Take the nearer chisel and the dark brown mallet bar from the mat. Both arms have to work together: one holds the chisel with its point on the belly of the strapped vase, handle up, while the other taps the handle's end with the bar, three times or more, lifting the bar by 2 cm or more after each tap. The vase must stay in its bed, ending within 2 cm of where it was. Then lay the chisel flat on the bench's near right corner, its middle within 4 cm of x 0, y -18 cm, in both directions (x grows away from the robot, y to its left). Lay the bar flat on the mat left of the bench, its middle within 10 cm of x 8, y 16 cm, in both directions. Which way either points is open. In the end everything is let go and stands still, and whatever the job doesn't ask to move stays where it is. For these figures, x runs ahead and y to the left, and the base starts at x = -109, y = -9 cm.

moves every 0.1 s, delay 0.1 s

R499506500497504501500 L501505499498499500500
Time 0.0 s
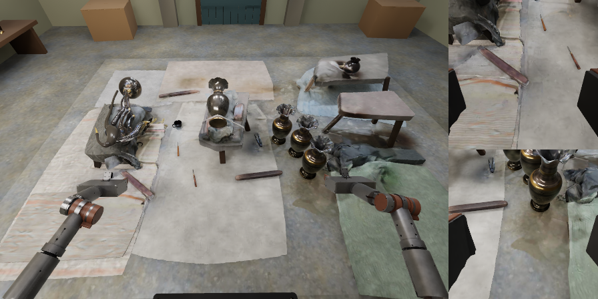C549 R618694379502566575600499499072e619649246 L384696377499567574600501501072e379649246 E500548

R497510501494508502500 L502509498497497498500
R496509502494509502500 L502510498497497498500
R496508503494509502500 L502510498496497498500
R495510503494509502500 L503510498496497498500
R495509504494508502500 L503509499497497498500
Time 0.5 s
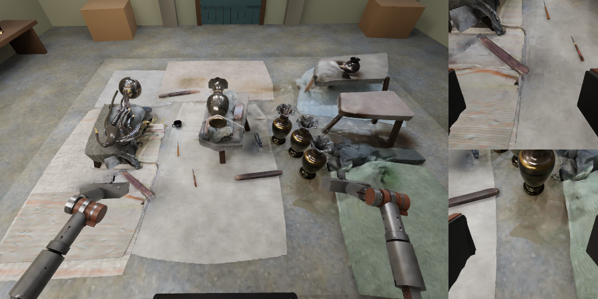C549 R618701377511575565599501483072e608650252 L384702375497572569600501504072e381649247 E500548

R495508503494508502500 L502510499497497498500
R496509504494509502500 L502511498496497499500
R496509503494508502500 L503509498496497499500
R496508503494508502500 L503509499497497498500
R496509504494509502500 L503510499497497498500
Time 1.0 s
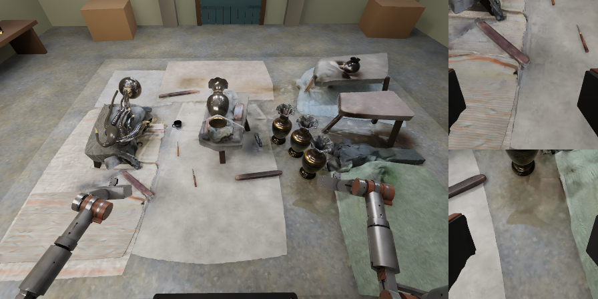C549 R617708377518584552594501466072e596648261 L385708374495578563600500508072e384649251 E500548

R495508504495508502500 L503509498497497498500
R495509504494508502500 L503510498496497498500
R496510504493509502500 L503511499496497498500
R496508504494508502500 L503509499497497498500
R496508504494508502500 L503509498497497498500
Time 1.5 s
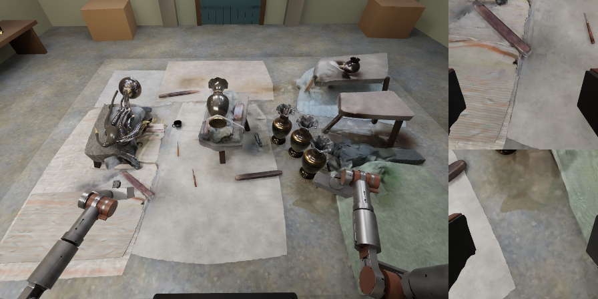C549 R616715376522590537587499450072e588644273 L386714373494582556599499512072e387649254 E500548

R497510503494509502500 L503511498496497498500
R496507505495508502500 L504510499496497498500
R496508504494508502500 L504509499497497498500
R497509504493509502500e505488526 L504510499497497498500e498499508
R497509504494508501500e507488526 L503510499496497499500e498499508
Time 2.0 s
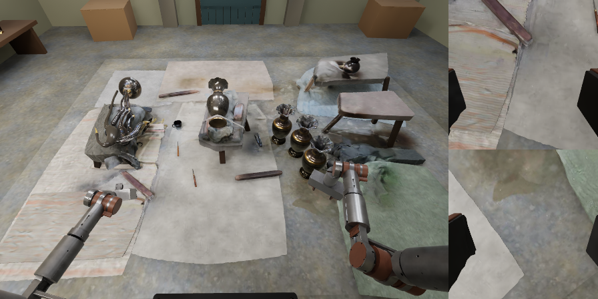C549 R614723375523595520576495436072e585639285 L387720371493587550599499517072e389649258 E500548

R499507505495508501500 L502509499496497499500
R497509504493509502500 L504510499497497498500
R498508505494508502500 L504510499497497498500
R498507506495508502500 L504510498496497498500
R498508505494508502500 L504510499496497498500
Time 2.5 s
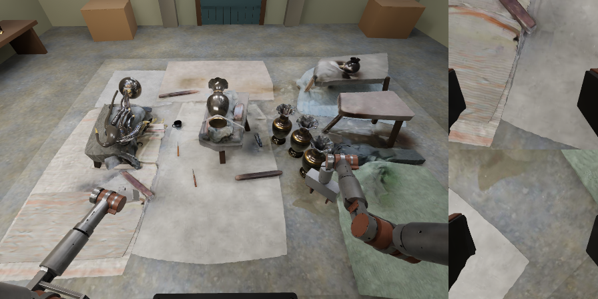C549 R613730374521598503564488424072e590630301 L387727370492590542598499521072e389648262 E500548

R498507505494508502500 L504510499497497498500
R499507506494508502500 L504510499497497499500
R499507506496508502500 L504511498496497499500
R497504507497504501500 L504508500e497525502
R500506506496504501500e506505515 L504507501499498498500e496525502
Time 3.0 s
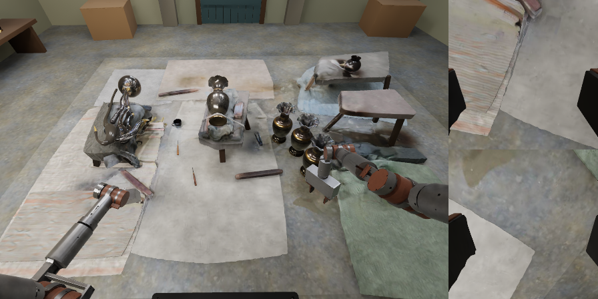C549 R612730375517598489552481416072e600613320 L388727368491594534597500525072e390647266 E500548

R499508504497506502500e507506515 L504511500498498498500
R503505506496504500500 L503507500
R500507507496504500500e496513509 L503507500499498499500
R498508504498505502500e498513509 L504509500498498499500
R498506505496503501500 L503506501
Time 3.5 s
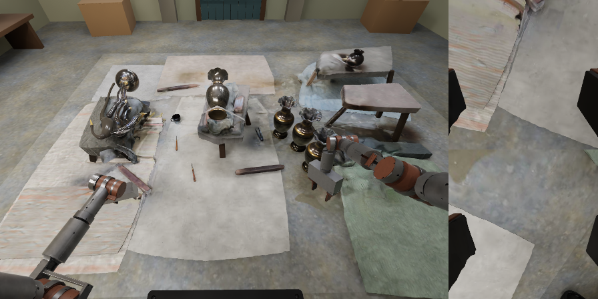C549 R612722374513597480544476413072e602607324 L388718367491595530596501527072e390647268 E500548

R497505505496503501500 L503504501500498498500
R498507506496504501500 L503507500499498498500
R499507504498505501500 L504508500498498499500
R500505505497502500500 L503505501
R500505505497502500500 L503505502e497525505
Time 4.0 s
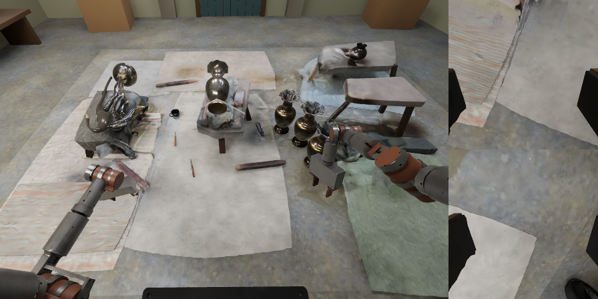C549 R610713374509596473538472412072e602602327 L389709366491596526596501529072e391646270 E500548

R499505505497503501500 L503506501499499498500e497525506
R500506504497503501500 L503506500
R500506504497503500500 L503506501500498499500
R500504505498502500500 L503505500
R500504505498502500500 L503504502500499499500
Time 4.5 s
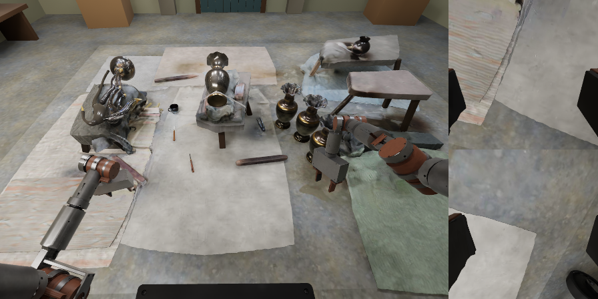C549 R609703374506594467533467412072e603597330 L389699366491597524595501530072e390645273 E500548

R500504504499502500500 L502505501499499499500
R500504504499502501500 L502505501
R500502503 L503502501500498499500e499510504
R500503504499501500500 L503504501
R500501502 L502502500500499499500
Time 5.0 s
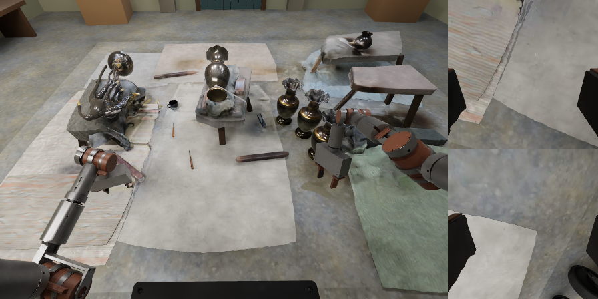C549 R609696374503593464530464411072e604594331 L390692366491597522595502532072e391644276 E500548

R500503504499501500500 L503504501
R500501503499502500500 L502502501499499498500
R501503504499502500500 L502504501
R501502503 L502502501
R500503504499501500500 L503503502
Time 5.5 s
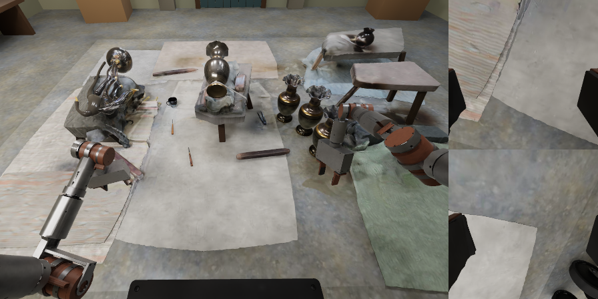C549 R609691374502592461527462411072e605591332 L390687365492598520595501532072e391643279 E500548

R500501503499502501500 L503502500499499499500e503515507
R501503504499501501500 L503504501
R501502503499501500500 L502503501
R500502503 L502502501e501506502
R500499503 L502500501
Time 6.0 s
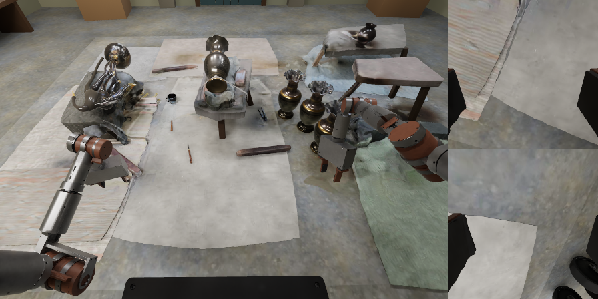C549 R609686374500591458524460412072e606588333 L390681365492598519594502533072e391642282 E500548

R501499503 L502500501
R501499503 L502500500
R500499502
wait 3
R495502501501499500500e498500500
R482506504502498500500e493498501
R465510506504496500500e487496501
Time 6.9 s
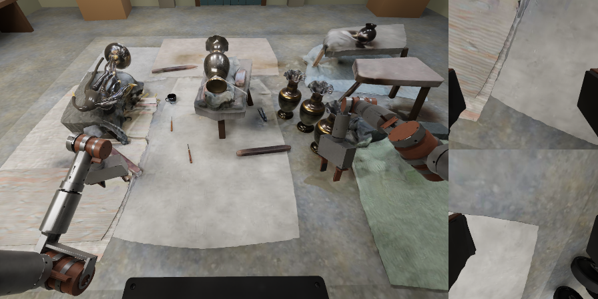C549 R607686375500592460525461411072e604588334 L391681366492598519594501533072e391642282 E500548

R446515506506494501500e481493501
R430518503508494501500e479489501
R419519497508494502500e475487500
R415517489508494503500e469487499 Le501502503
R413520479508495503500e465484497 L500502501
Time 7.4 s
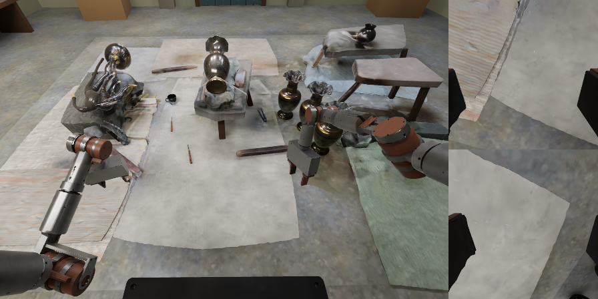C549 R573696376501596472534474410072e593584334 L391682366492598519594501533072e391642282 E500548

R424520468508496501500e463482496 L500502500
R427518459507498502500e464481495
R440515455506500501500e465482493
R453515452506501501500e466482491
R468514452505503501500e469482490
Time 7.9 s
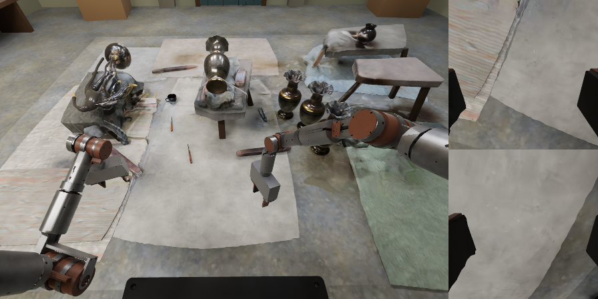C549 R535706357498599486536488407072e574576330 L391681366492598520594501533072e391642282 E500548

R484512458505505499500e471483489
R495509466505505498500e475486489
R502506472505505498500e479487490
R507504479504504498500e483489492
R507503488503503499500e488493494
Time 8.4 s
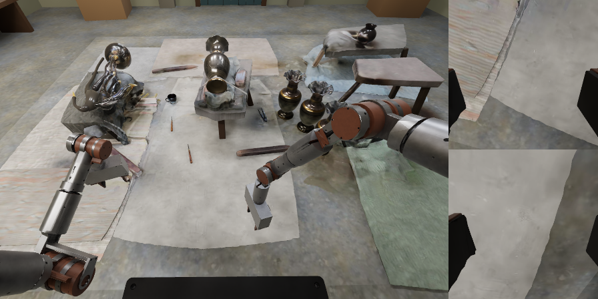C549 R530711337499600496526497404072e561568325 L391681366492598520594501533072e391642281 E500548

R504502493502502499500e493496496
R502501497e497499498
hold
hold
hold
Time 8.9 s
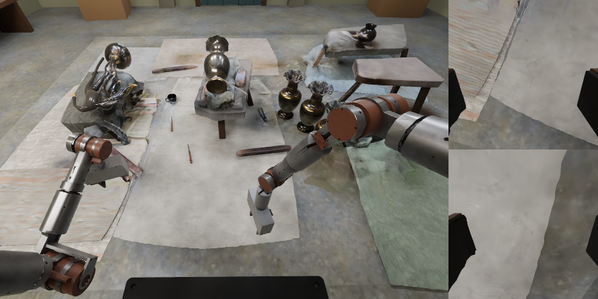C549 R531712335500600499523499403072e558566324 L391681366492598520594501533072e391643280 E500548

hold
L503507495500499501500e501503495
L512522481499499503500e501509479
L524539461499500505500e500516459
L536552442499501505500e500519440
L546554427e500516431
L552549419499501499500e500511426
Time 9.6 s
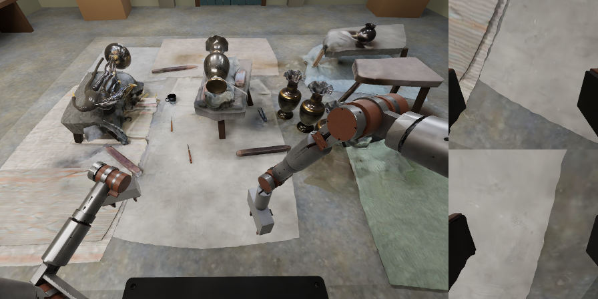C549 R531712335500600499523499403072e558566324 L402698348486597520594507535072e392648263 E500548

L553538420499501496500e501505431
L544525433499501495500e501501445
L528514456499501496500e500499464
L511505482e500499486
L502501496
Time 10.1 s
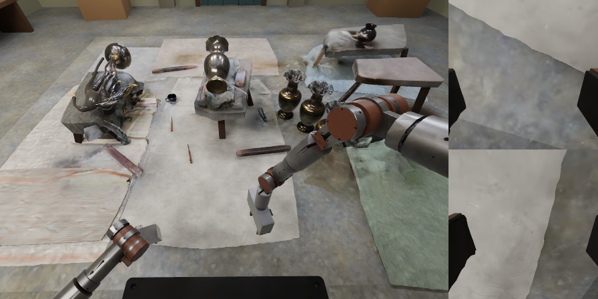C549 R531712335500600499523499403072e558566324 L424713316492598519594502533072e392650236 E500548

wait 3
B505499499
B510499499
B515499498
B518499498
B519498498
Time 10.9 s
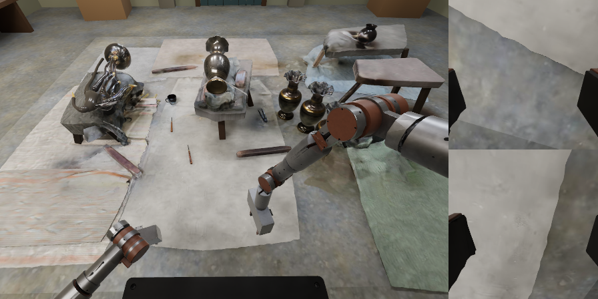C549 R531712335500600499523499403072e558566324 L424713315492598519594501533072e392650235 E500548

B519498498
B519498498
B519497498
B519497498
B519497498
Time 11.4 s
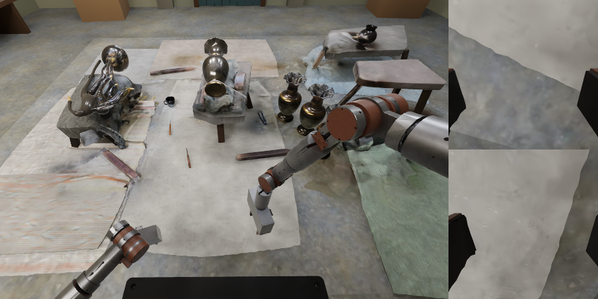C549 R531712335500600499523499403072e558566324 L424713315492598519594501533072e392650235 E500548

B519498498
B520498498
B520498498
B520497498
B519497498
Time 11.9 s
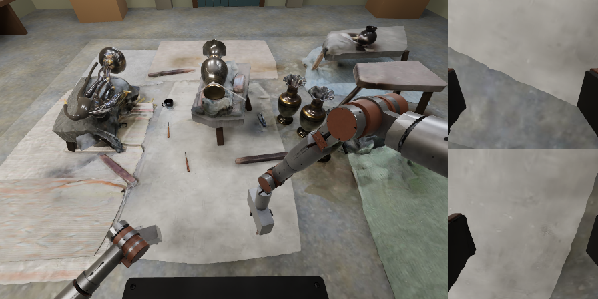C549 R531712335500600499523499403072e558566324 L424713315492598519594501533072e392650235 E500548

B519497498
B519498498
B519498498
B519498498
B519497498
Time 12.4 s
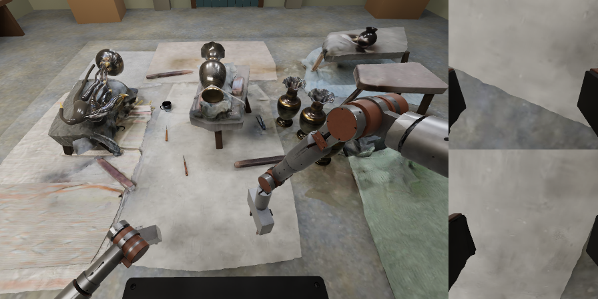C549 R531712335500600499523499403072e558566324 L424713315492598519594501533072e392650235 E500548

B519497498
B519497497
B519498497
B519498498
B520498498
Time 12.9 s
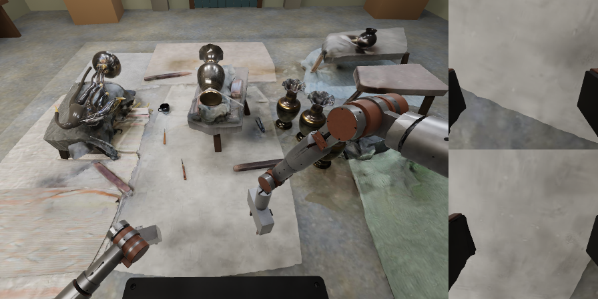C549 R531712335500600499523499403072e558566324 L424713315492598519594501533072e392650235 E500548

B520498498
B520497498
B519497498
B519497498
B519497498
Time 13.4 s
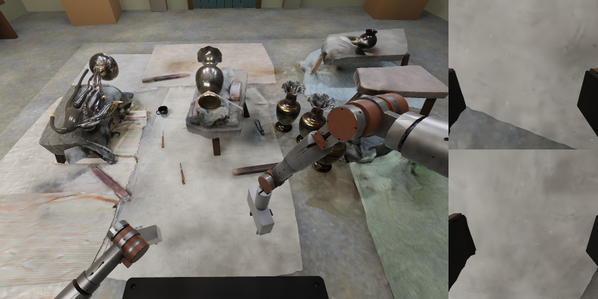C549 R531712335500600499523499403072e558566324 L424713315492598519594501533072e392650235 E500548

B519498498
B519498498
B519498498
B519498498
B519497497
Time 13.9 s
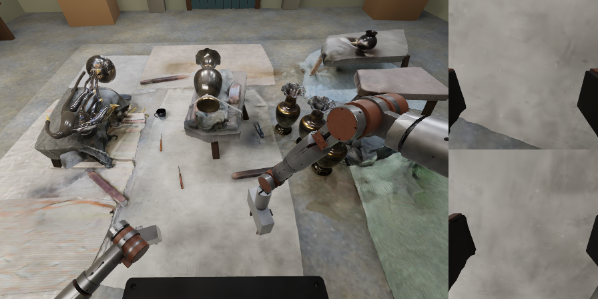C549 R531712335500600499523499403072e558566324 L424713315492598519594501533072e392650235 E500548

B519497497
B520497498
B520497498
B520498498
B519498498
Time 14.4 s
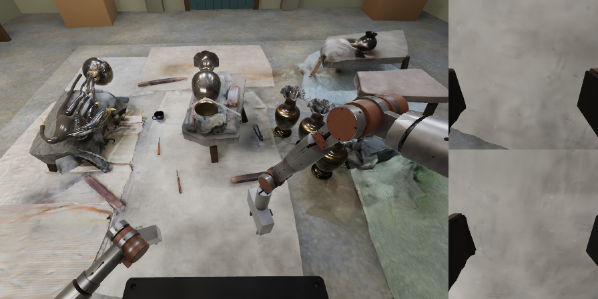C549 R531712335500600499523499403072e558566324 L424713315492598519594501533072e392650235 E500548

B519498498
B519498498
B519497498
B519497497
B519497497
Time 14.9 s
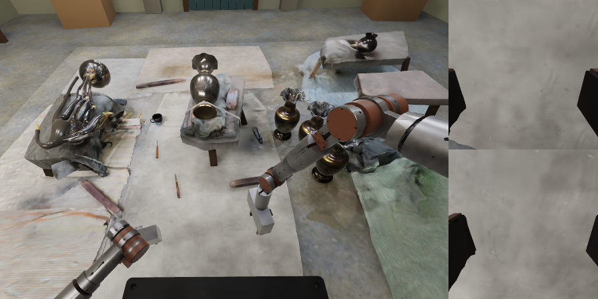C549 R531712335500600499523499403072e558566324 L424713315492598519594501533072e392650235 E500548

B519498498
B520498498
B520498498
B520498498
B519497498
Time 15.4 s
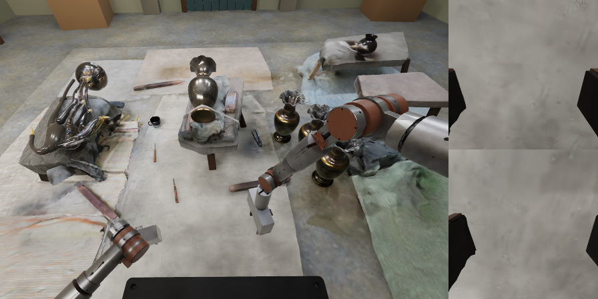C549 R531712335500600499523499403072e558566324 L424713315492598519594501533072e392650235 E500548

B519497498
B519497498
B519498498
B519498497
B519498498
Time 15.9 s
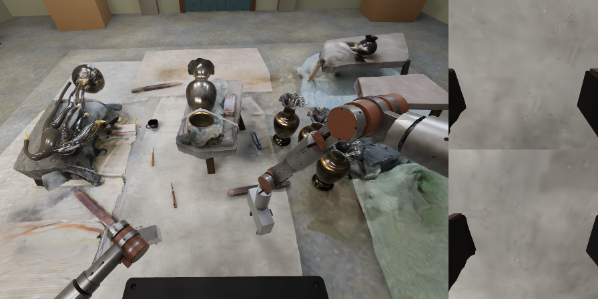C549 R531712335500600499523499403072e558566324 L424713315492598519594501533072e392650235 E500548

B519497498
B520497498
B520497498
B520498498
B519498497
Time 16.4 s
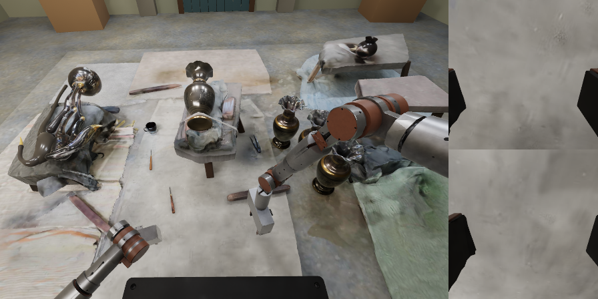C549 R531712335500600499523499403072e558566324 L424713315492598519594501533072e392650235 E500548

B519498497
B519498498
B519497498
B519497498
B519497498
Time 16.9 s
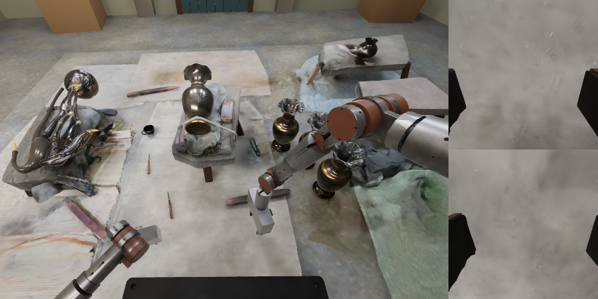C549 R531712335500600499523499403072e558566324 L424713315492598519594501533072e392650235 E500548

B519498498
B519498498
B520498498
B520498498
B520497498
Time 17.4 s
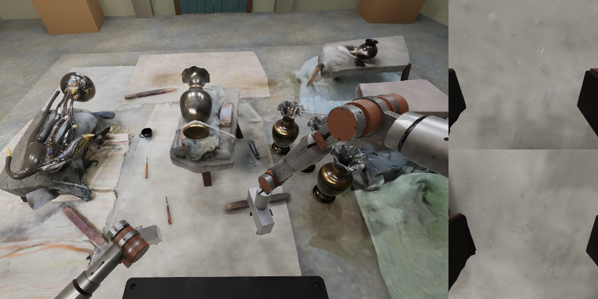C549 R531712335500600499523499403072e558566324 L424713315492598519594501533072e392650235 E500548

B519497498
B519497497
B519498497
B519498498
B519498498
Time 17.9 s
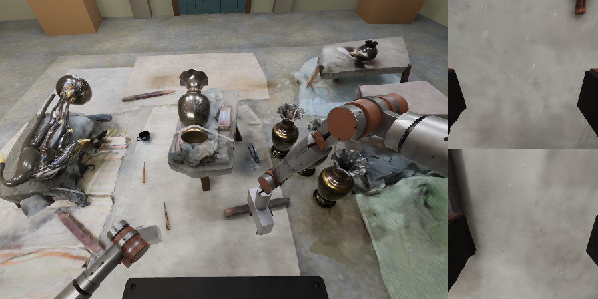C549 R531712335500600499523499403072e558566324 L424713315492598519594501533072e392650235 E500548

B519498498
B519497498
B520497498
B520497498
B520498498
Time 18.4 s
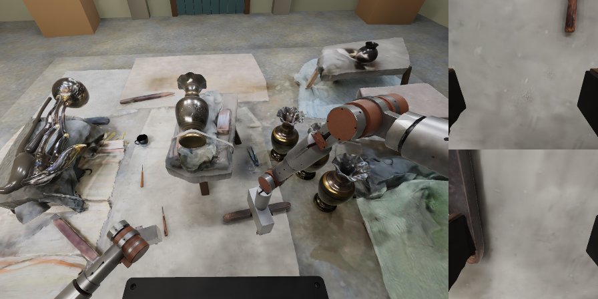C549 R531712335500600499523499403072e558566324 L424713315492598519594501533072e392650235 E500548

B519498498
B519498497
B519498497
B519497498
B519497498
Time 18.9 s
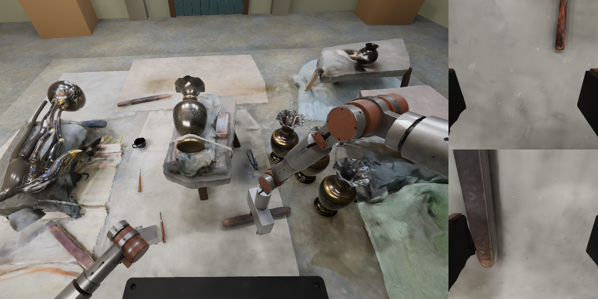C549 R531712335500600499523499403072e558566324 L424713315492598519594501533072e392650235 E500548

B519497498
B520498498
B520498498
B520498498
B519498498
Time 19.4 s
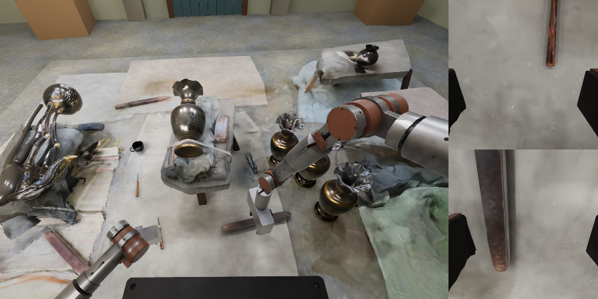C549 R531712335500600499523499403072e558566324 L424713315492598519594501533072e392650235 E500548

B519497498
B519497498
B519497498
B519498497
B519498497
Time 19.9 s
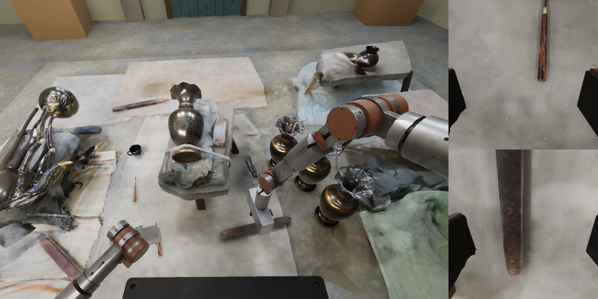C549 R531712335500600499523499403072e558566324 L424713315492598519594501533072e392650235 E500548

B519498498
B520498498
B520497498
B520497498
B520497498
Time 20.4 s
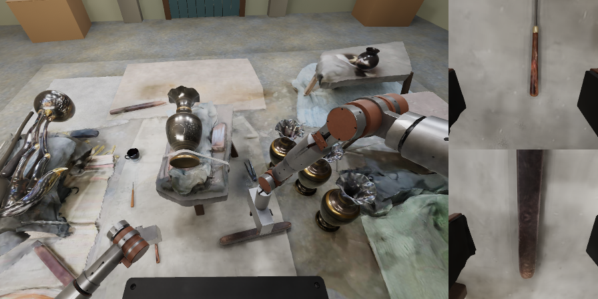C549 R531712335500600499523499403072e558566324 L424713315492598519594501533072e392650235 E500548

B519498498
B514498498
B509499499
hold
hold
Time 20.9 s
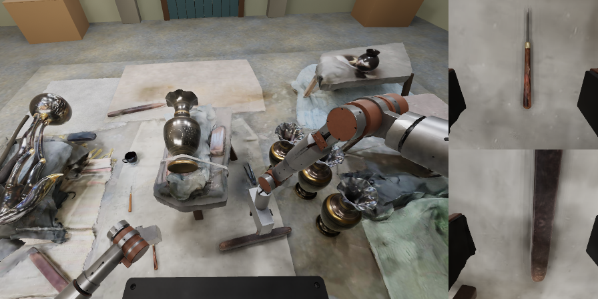C549 R531712335500600499523499403072e558567323 L424713315492598519594501533072e392650235 E500548

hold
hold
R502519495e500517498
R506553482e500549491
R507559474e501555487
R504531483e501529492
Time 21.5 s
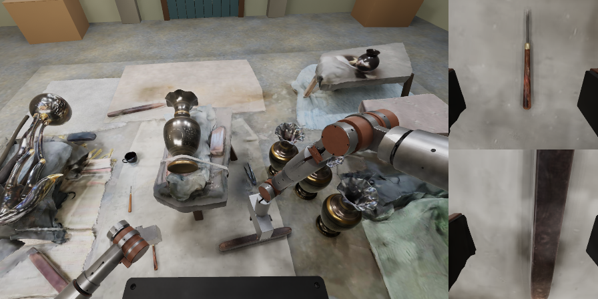C549 R533724331500600499523499403072e558576322 L424713315492598519594501533072e392650235 E500548

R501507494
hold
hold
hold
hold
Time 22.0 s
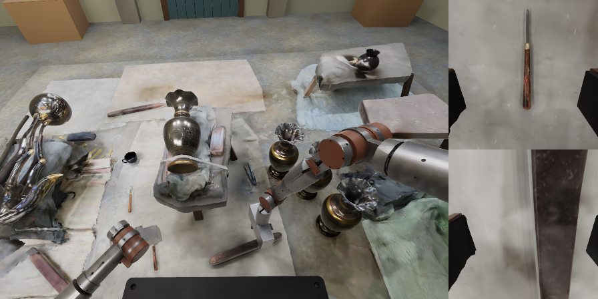C549 R533729328501600498523498403072e558583320 L424713315492598519594501533072e392650235 E500548

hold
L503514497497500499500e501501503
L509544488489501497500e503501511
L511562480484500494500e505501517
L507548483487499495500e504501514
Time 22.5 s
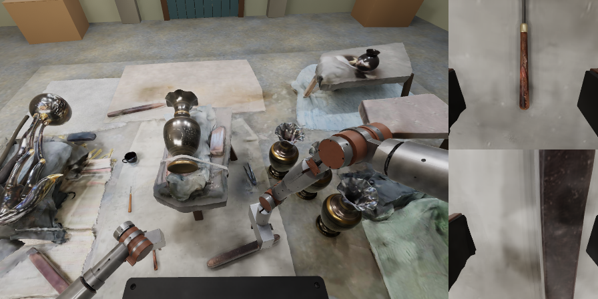C549 R533729328501600498523498403072e558583320 L427725312496600508595501532072e393650237 E500548

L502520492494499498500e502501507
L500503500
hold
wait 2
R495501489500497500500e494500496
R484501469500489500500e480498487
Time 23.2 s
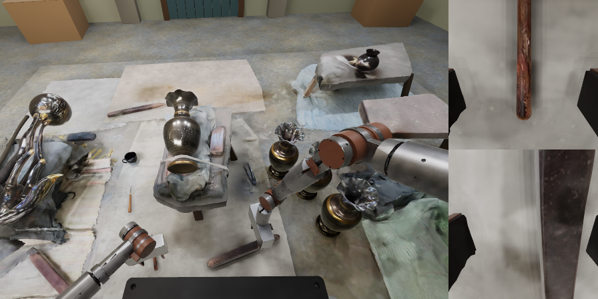C549 R533729327500600499524499403072e558583319 L428734308499600500594501533072e393650240 E500548

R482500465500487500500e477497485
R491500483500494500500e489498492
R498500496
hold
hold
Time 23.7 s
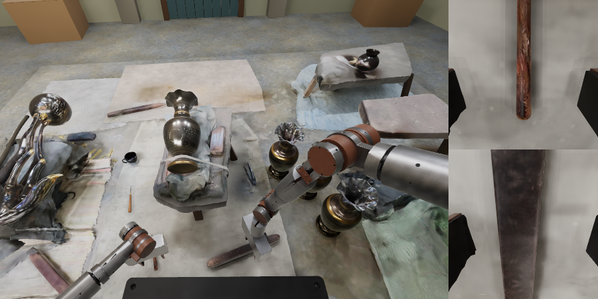C549 R528729317501600499536499407072e551582315 L428734308499600500594501533072e393650240 E500548

hold
R499501500500500500488 L500501500500500500464
R498502500500500500488 L500502500500500500464
R498502499500500500495 L500503500500500500484
R498502500 L501502500e488501508
R498502500 L501502500e486501509
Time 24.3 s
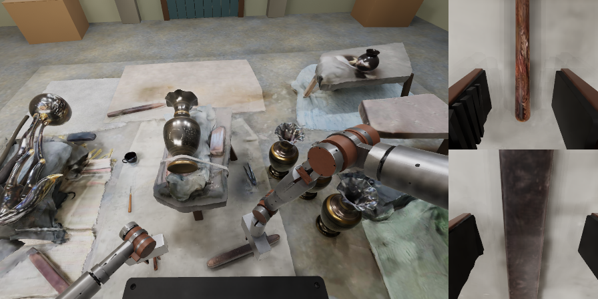C549 R527729318500600499536499407062e551582315 L428734308499600500594501534038e393650240 E500548

R498502500 L499502501
R498502500 L500502500
R498502499500501500500 L500502500
R497502499e504504502 L500502500
R497503500e505505503 L500502500e492500506
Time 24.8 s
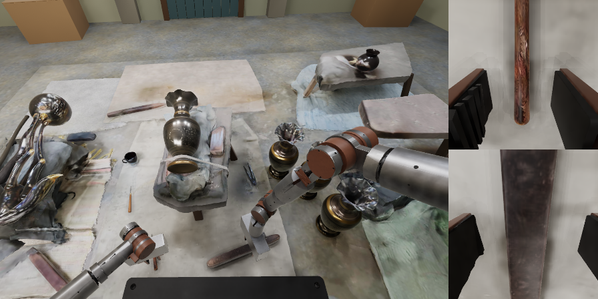C549 R526730318500600499535499406062e551583315 L428735309499600500594501534037e390650242 E500548

R496503499 L500502500e491500507
R499502500 L499503500
R498502499 L499503500
R498502499 L499502500
R498502500500501501500 L500502500
